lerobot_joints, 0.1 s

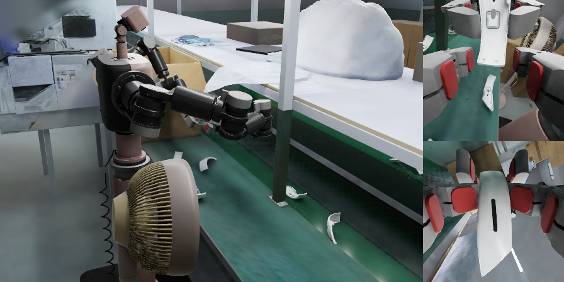R joints -16 56 10 -72 -20 -63 -65, 337 2 301, -16 98 -13, -89 -9 44, 12. L joints -30 52 74 -115 -47 -48 -50, 320 2 263, -6 -95 -30, -92 -7 37, 76. Camera -322 -1718 867, 35 87 -34, 93 -37 0
{"right_j1.pos": -16.0, "right_j2.pos": 55.7, "right_j3.pos": 10.5, "right_j4.pos": -71.8, "right_j5.pos": -19.9, "right_j6.pos": -62.6, "right_j7.pos": -64.5, "right_grip.pos": 11, "left_j1.pos": -30.4, "left_j2.pos": 52.1, "left_j3.pos": 74.2, "left_j4.pos": -115.4, "left_j5.pos": -46.6, "left_j6.pos": -47.6, "left_j7.pos": -49.9, "left_grip.pos": 71}

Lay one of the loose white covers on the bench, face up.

{"right_j1.pos": -16.0, "right_j2.pos": 55.7, "right_j3.pos": 10.5, "right_j4.pos": -71.8, "right_j5.pos": -19.9, "right_j6.pos": -62.6, "right_j7.pos": -64.5, "right_grip.pos": 0, "left_j1.pos": -32.6, "left_j2.pos": 49.3, "left_j3.pos": 76.8, "left_j4.pos": -114.9, "left_j5.pos": -42.4, "left_j6.pos": -49.9, "left_j7.pos": -52.3, "left_grip.pos": 91}
